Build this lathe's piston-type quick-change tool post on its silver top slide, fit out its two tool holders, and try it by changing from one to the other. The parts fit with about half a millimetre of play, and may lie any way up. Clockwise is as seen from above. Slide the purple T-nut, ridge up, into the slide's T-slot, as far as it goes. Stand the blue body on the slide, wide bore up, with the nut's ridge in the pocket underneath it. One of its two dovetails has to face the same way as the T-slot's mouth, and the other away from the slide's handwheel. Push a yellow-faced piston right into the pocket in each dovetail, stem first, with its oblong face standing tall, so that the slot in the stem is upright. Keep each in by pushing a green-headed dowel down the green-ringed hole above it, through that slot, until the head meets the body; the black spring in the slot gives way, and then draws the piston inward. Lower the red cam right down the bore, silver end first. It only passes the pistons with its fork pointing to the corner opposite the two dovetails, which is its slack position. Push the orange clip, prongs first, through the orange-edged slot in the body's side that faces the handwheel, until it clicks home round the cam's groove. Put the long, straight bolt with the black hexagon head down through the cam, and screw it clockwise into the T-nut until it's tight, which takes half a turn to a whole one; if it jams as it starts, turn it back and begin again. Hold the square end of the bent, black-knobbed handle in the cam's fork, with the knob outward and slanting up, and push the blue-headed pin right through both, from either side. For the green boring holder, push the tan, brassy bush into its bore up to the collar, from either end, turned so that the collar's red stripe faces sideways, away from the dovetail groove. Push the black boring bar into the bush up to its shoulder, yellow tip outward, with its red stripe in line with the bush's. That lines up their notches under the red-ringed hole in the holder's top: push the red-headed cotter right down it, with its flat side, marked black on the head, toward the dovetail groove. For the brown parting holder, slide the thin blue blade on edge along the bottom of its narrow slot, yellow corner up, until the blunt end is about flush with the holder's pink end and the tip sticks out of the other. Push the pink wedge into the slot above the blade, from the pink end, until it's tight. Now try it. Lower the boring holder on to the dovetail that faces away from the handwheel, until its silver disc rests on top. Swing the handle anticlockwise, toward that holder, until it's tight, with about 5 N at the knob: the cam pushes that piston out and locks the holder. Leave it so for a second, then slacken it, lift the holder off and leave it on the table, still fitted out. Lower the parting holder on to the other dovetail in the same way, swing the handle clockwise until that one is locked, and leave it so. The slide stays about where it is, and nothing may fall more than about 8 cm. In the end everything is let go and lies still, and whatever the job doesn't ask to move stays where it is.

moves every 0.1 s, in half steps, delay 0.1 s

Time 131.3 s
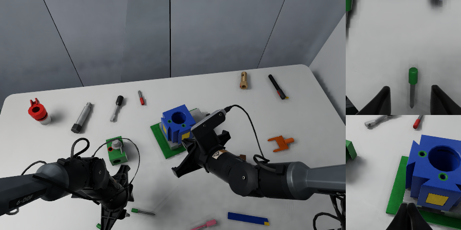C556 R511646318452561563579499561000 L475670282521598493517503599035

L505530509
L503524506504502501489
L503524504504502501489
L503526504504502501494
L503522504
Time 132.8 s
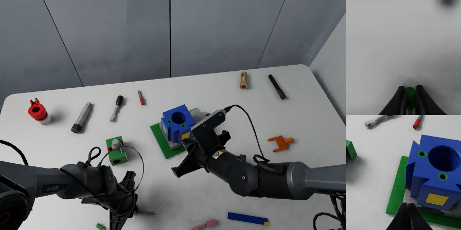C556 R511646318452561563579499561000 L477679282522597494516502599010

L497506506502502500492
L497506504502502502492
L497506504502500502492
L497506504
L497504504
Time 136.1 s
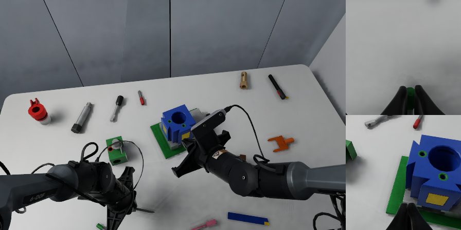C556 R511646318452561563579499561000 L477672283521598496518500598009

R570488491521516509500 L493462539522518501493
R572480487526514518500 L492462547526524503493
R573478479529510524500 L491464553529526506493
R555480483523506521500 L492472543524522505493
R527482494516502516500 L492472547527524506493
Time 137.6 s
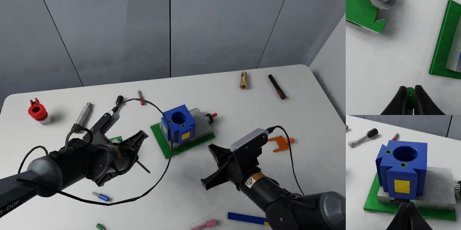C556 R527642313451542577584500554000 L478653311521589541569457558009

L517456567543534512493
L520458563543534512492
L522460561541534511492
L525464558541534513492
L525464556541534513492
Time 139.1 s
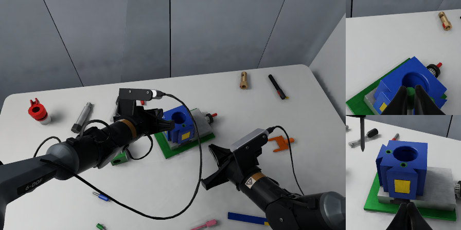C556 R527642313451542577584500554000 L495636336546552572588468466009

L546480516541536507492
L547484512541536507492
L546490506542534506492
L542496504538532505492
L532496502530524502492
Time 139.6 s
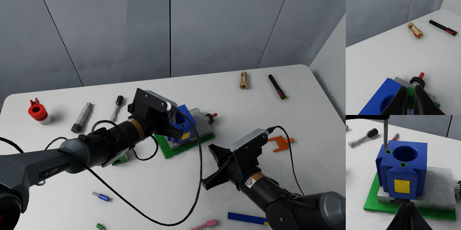C556 R527643313451542577584500554000 L505635337562538569578485439009

L524500503524518501492
L518502502520514499492
L514502502518514498492
L512502502516512498492
L512502502516512498492
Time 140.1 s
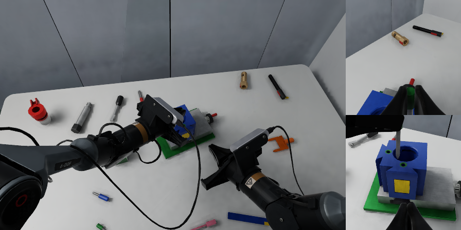C556 R527643313451542577584500554000 L510637336570531565569494428009

L512504502516512498492
L505502505512506498492
L501500506510504497492
L499496506506500497492
L497494508506500497492
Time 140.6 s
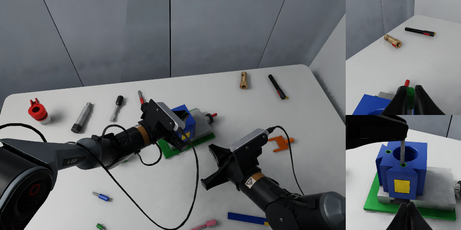C556 R527643313451542577584500554000 L512639336573528562565499424009

L497492508
L497492508
L497492508
L497494506
L497496504
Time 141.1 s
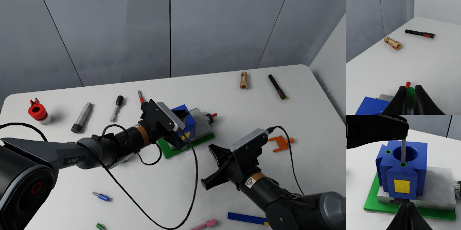C556 R527643313451542577584500554000 L512639336574527562565500424009

L497498504
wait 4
L500502500
L500504500
L498504500
L498506498
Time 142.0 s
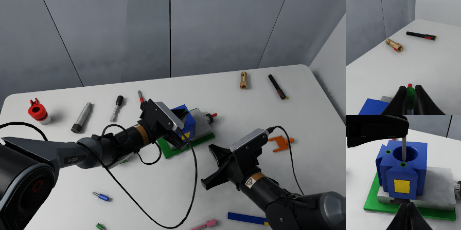C556 R527643313451542577584500554000 L511638337574525563565500424009

L498506498
L498508498
L498506498
L498506498
L498504498
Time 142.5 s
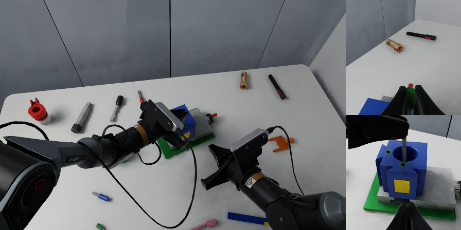C556 R527643313451542577584500554000 L511639337574525563565500424009

L498504498
L499504496
L501504496
L501504496
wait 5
L500502500
L502504500
L502506498
L500506500
L500506500
L500506500
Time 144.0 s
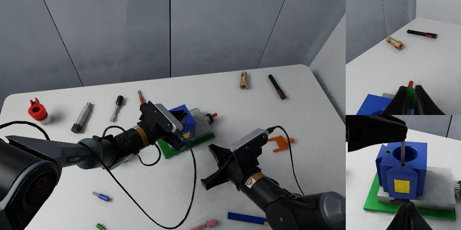C556 R527643313451542577584500554000 L511640337573525563565500424009

L500508500
L500508500
L500504500
hold
hold
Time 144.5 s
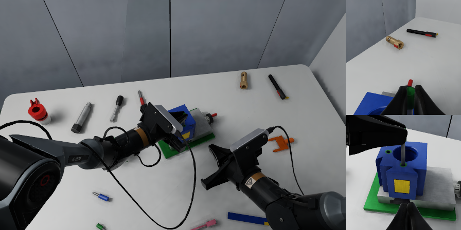C556 R527643313451542577584500554000 L511641337573525563565500424009

hold
L500506500
L500510500
L500522500
L500532502
L500536502
L500536502
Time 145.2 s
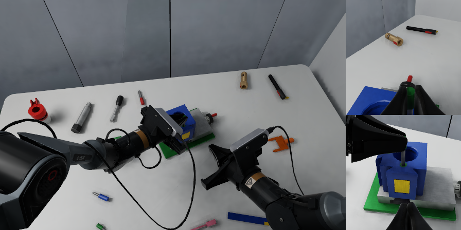C556 R527643313451542577584500554000 L511645337574526563565500424009

L500534502
L500532502
L500522500
L500516500
L500512502
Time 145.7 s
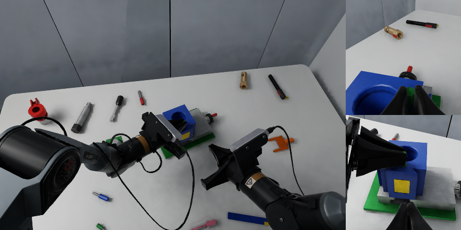C556 R527643313451542577584500554000 L511651337574525563565500424009

L500512502
L500512500
L500516500497500504492
L498520498495500505492
L498520498495500505492
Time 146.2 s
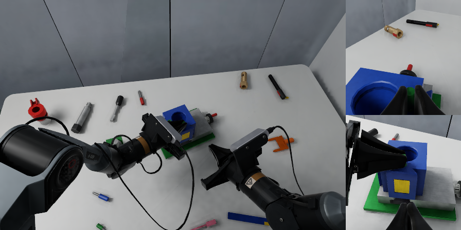C556 R527643313451542577584500554000 L511652337574525563565500424009

L496524497493500507492
L495530495493500509492
L495530495493500509492
L495530495493500509492
L497528496493500509492
L497528496493500509492
L495530495493500509492
L494528497493500509492
L496524497493500507492
L497524496493500507492
L497522496493500505492
L497522496493500505492
L497522496493500505492
L497522496493500505492
L497520496495500505492
L497522496495500505492
L497522496493500505492
L497520496493500505492
L497522496493500505492
L498508498498500502492
L500494502502500498492
L500496502500500498514
L500498500500500500512
L502498500500500498509
L500496502
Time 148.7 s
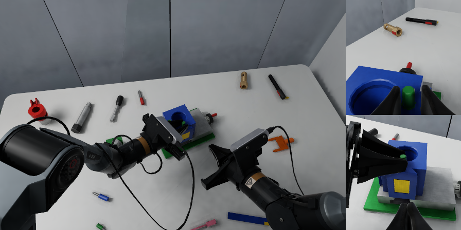C556 R527643313451542577584500554000 L511653336574525563565501424020

L500494502
L500494500
L495490495
L489484490
L474472480
L463460471
L473460478
L491460489507502495500
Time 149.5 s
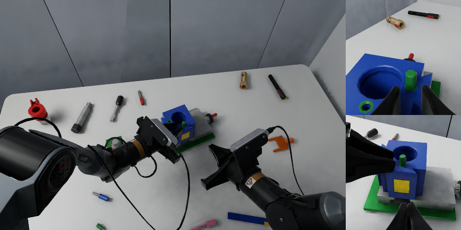C556 R527643313451542577584500554000 L506653333572530563566499425020

L504456499511504491500
L508456501511504491500
L508456501511504491500
L510456503511504491500
L508462503509502491500
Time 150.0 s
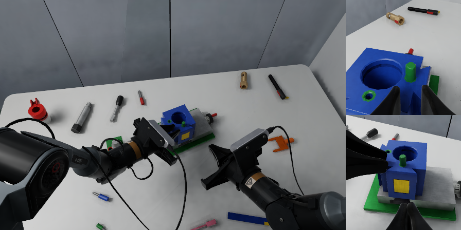C556 R527643313451542577584500554000 L505652332572531562566499425020

L506472503507502493500
L504482503505500495500
L502492500
hold
hold
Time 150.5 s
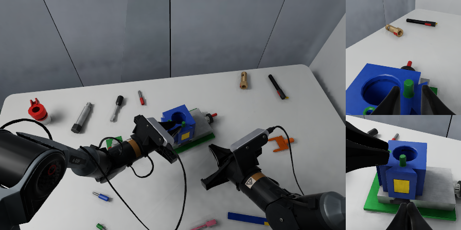C556 R527643313451542577584500554000 L506648332573526563565500424020

hold
hold
L470500498493492505525
L440500494489482509525
L418502493484476512513
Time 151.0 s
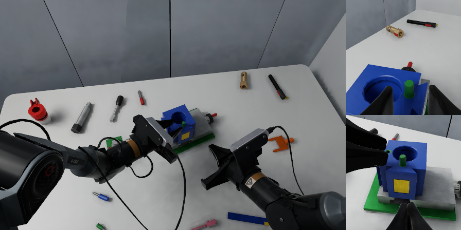C556 R527643313451542577584500554000 L504647332572526564566500425037

L408512492478470513500
L405516489476468515500
L417516489476470513500
L416520483476470513500
L414524481474468511500
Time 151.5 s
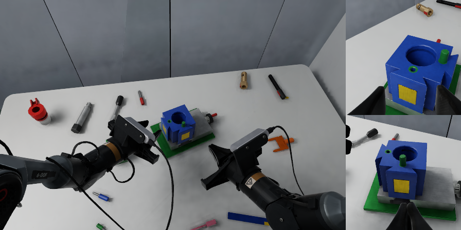C556 R527643313451542577584500554000 L488647329558540571578498438044

L424524482477470509500
L422526478475470509500
L417526471473468508500
L427526474477472507500
L426528468475470507500
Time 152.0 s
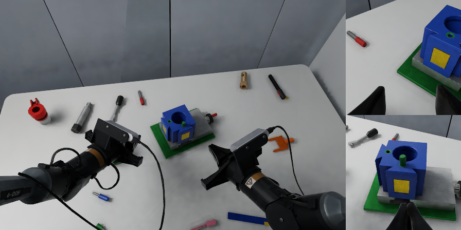C556 R527643313451542577584500554000 L473649325541553574589496454044

L424530464473466506500
L435526469475470505500
L432530463471470504500
L429532458469466504500
L442530462475472503500
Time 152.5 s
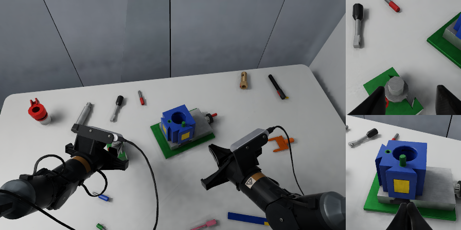C556 R527643313451542577584500554000 L461652319525565572596494472044

L441532456471470502500
L436532451469468502500
L449526461476474501500
L452530453472472498500
L449530447468468498500
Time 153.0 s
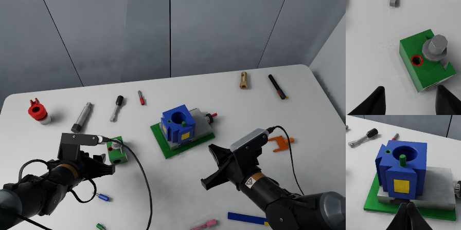C556 R527643313451542577584500554000 L450656311511575565599493491044

L444534436462462497500
L445536430460460495500
L453532429461460493500
L459530430461460491500
L467526429459462489500
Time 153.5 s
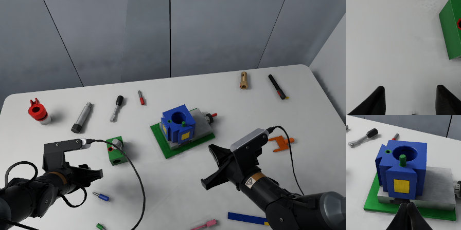C556 R527643313451542577584500554000 L440661301499587549598491518044

L475524432459464489500
L482518439459464487500
L487514444462464485500
L495512447462464483500
L501510448462464481500
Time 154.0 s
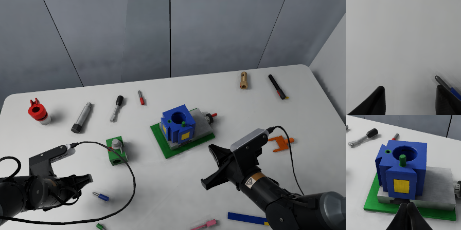C556 R527643313451542577584500554000 L436664289497597525590491543044

L507510450460464479500
L512508453458464478500
L520506458459466476500
L523504461461466475500
L529502465461468473500
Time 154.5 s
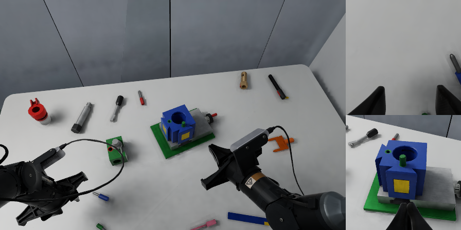C556 R527643313451542577584500554000 L437664282506600504576493564044

L532502470462468471500
L538504475462468469500
L541506477462470467500
L533504482471478476500
L530504484478484481500
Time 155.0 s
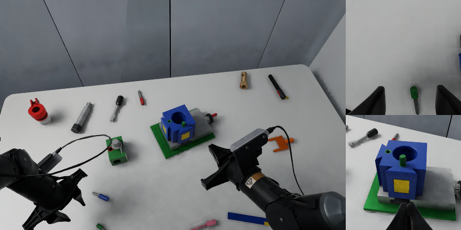C556 R527643313451542577584500554000 L442665278525596486560496580044

L528504484482488483500
L526506483484490486500
L526506483484490486500
L524506483486492486500
L527506481486492486500
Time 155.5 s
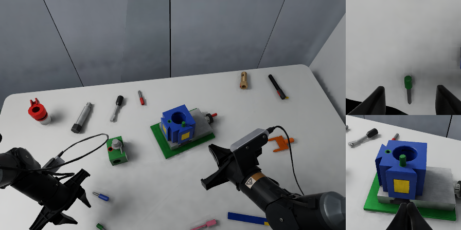C556 R527643313451542577584500554000 L446666277533593481554498584044

L525506481486492486500
L521504481487494488500
L517500480489498490500
L515500482489500492500
L512498483491500493500
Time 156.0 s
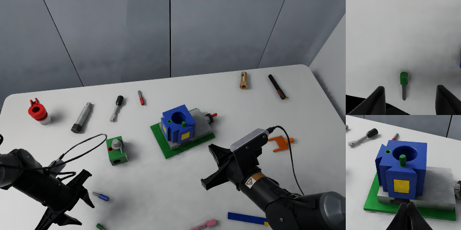C556 R527643313451542577584500554000 L448667277537591480550499587044

L512498483491500493500
L512498483491502493500
L510500487493500495500
L505500491495500495500
L503500496
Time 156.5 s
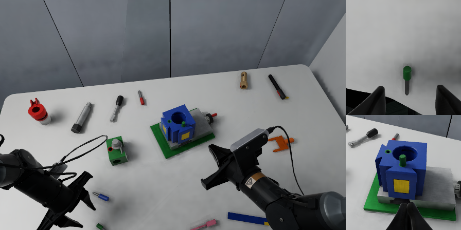C556 R527643313451542577584500554000 L449667276539589477550501587044

hold
hold
hold
hold
L506520497502500500490
L515534494502500500490
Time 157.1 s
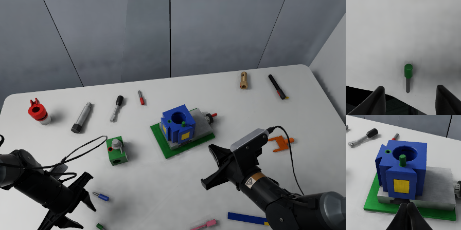C556 R527643313451542577584500554000 L449667275540588476550501587042

L517544492502500502494
L514540498
L510534499504502503489
L508528501504502503489
L508524499504502503494
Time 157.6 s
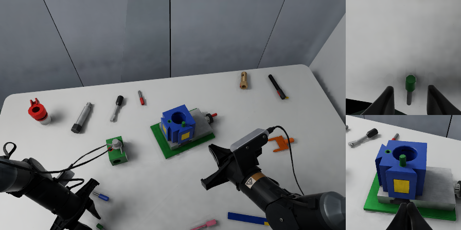C556 R527643313451542577584500554000 L452674273541588475549502587027

L506520501
L506518501
L504518499
L504516501
L502512500
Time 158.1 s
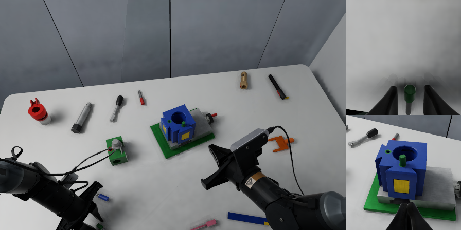C556 R527643313451542577584500554000 L454677272541588476549501587024

L502510500
L500508502
L500506502
L500506502502502502477
L500506502502502502477
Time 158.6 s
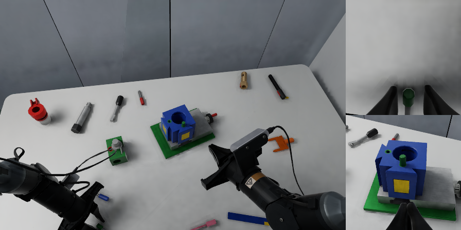C556 R527643313451542577584500554000 L454678272541588476549501587018

L498500502503502504490
L498500502501502504492
L496502501501502504492
L496500503503502504492
L496500501
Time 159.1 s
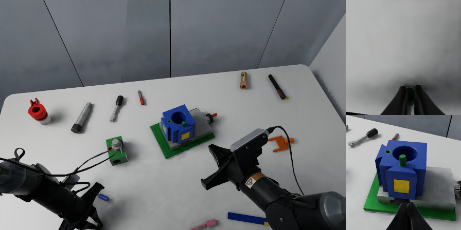C556 R527643313451542577584500554000 L454678272541588476549501587009

L496502501
L496502503
L497500504
L497502504
L496502503
L498502502
hold
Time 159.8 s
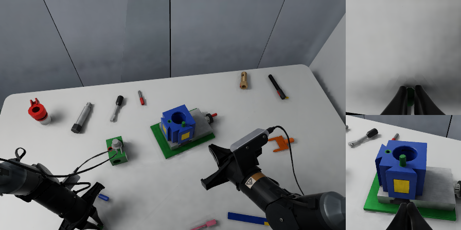C556 R527643313451542577584500554000 L455678272540588476550501587009

L498492500
L498484500
L500464498
L503446496
L507454493495500495492
L507472493493500493492
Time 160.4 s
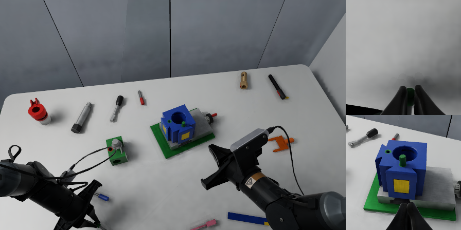C556 R527643313451542577584500554000 L453673273538590478550500587009

L506486497495500495492
L506490499
L504492501
L504492501
L504494499
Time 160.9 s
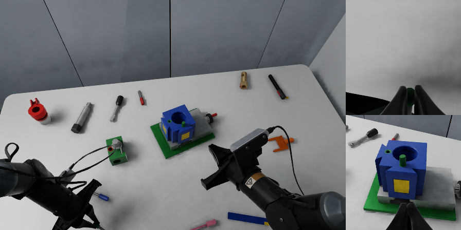C556 R527643313451542577584500554000 L454671272539589477550501587009

L502496498
hold
hold
hold
hold
